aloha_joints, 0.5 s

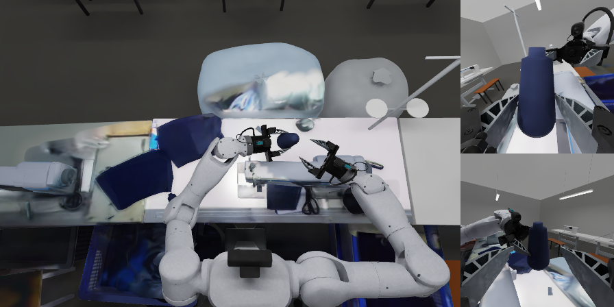R joints 46 -1 -76 -102 85 -33 43, 420 -223 373, 55 83 5, 83 -55 5, 77. L joints 53 -76 -53 -90 -13 23 -48, 466 -154 336, 22 -94 -25, -96 -17 -21, 59. Camera 145 18 1352, 26 5 -97, 1 -100 -5
[0.928, -1.324, -0.927, -1.568, -0.227, 0.397, -0.839, 0.71, 0.802, -0.024, -1.321, -1.782, 1.480, -0.576, 0.743, 0.94]

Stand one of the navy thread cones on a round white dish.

[0.928, -1.324, -0.927, -1.568, -0.227, 0.397, -0.838, 0.57, 0.600, -0.324, -1.258, -1.774, 1.630, -0.782, 0.593, 0.94]
